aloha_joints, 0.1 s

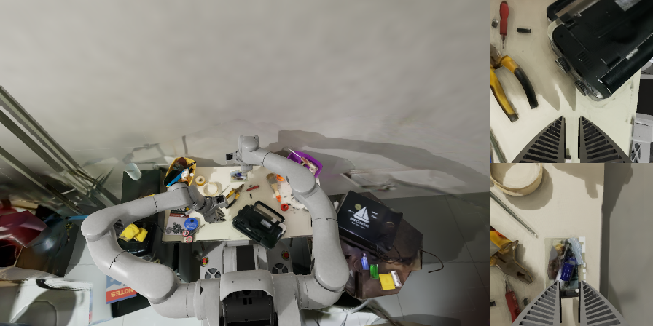R joints 18 -9 -105 -58 27 -45 56, 645 -16 58, 18 7 -98, 98 -1 18, 25. L joints -16 63 102 -130 -61 59 -19, 398 97 40, 7 -32 -94, -98 -21 0, 17. Camera -82 -3 1302, 53 -2 -85, -6 -100 -2
[-0.279, 1.106, 1.775, -2.275, -1.060, 1.027, -0.326, 0.14, 0.318, -0.157, -1.833, -1.009, 0.473, -0.778, 0.974, 0.21]

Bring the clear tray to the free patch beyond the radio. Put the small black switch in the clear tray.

[-0.295, 1.157, 1.799, -2.293, -1.011, 1.008, -0.374, 0.15, 0.293, -0.137, -1.841, -0.962, 0.461, -0.747, 0.974, 0.16]
